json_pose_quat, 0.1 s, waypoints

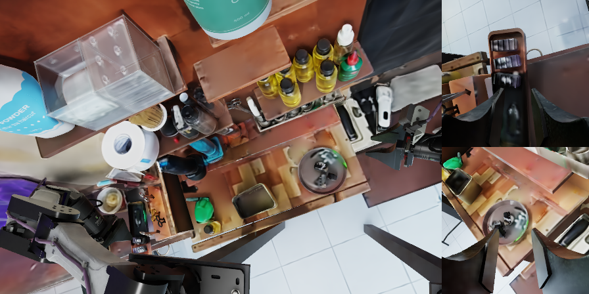R 282 -106 177, 22 95 -23, 90 -29 -33, 41. L 11 568 163, -68 -29 -67, -14 95 -28, 33. Camera 147 20 1070, 14 28 -95, 4 -96 -27
{"right": {"position": [0.282, -0.106, 0.177], "rotation": [0.461, -0.690, -0.375, -0.414], "gripper": 0.041}, "left": {"position": [0.011, 0.568, 0.163], "rotation": [0.375, 0.010, -0.913, 0.157], "gripper": 0.033}}

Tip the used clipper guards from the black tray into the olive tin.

{"right": {"position": [0.282, -0.106, 0.176], "rotation": [0.456, -0.689, -0.377, -0.419], "gripper": 0.040}, "left": {"position": [0.023, 0.576, 0.137], "rotation": [0.311, 0.049, -0.939, 0.134], "gripper": 0.032}}
